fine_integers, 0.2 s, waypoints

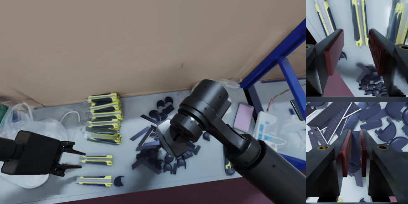R 516 -20 77, 5 5 -100, -85 -52 -7, 11. L 462 276 119, -5 -25 -97, 98 -18 0, 34. Camera 435 17 723, 36 0 -93, -2 -100 -1
51630,-2013,7679,-26800,14972,-289,1056,46208,27642,11923,22762,18953,-3050,3379

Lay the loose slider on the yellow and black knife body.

48364,3894,7763,-24605,18047,379,1142,45680,25518,12445,22786,18964,-3037,3300
